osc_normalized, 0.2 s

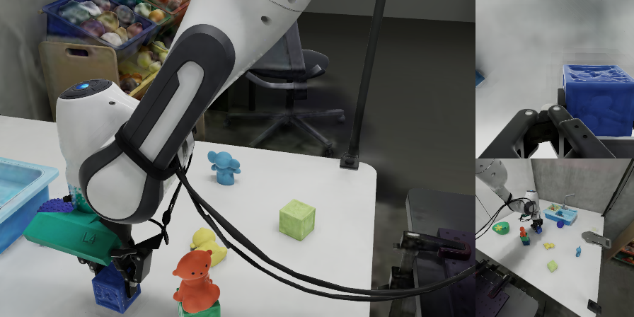R 666 24 62, 0 1 -100, 98 -18 0, 55. Camera 333 551 644, 21 -84 -50, -97 -24 0

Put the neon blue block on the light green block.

[0.000, -0.001, 0.017, 0.000, 0.000, 0.000, 0.66]
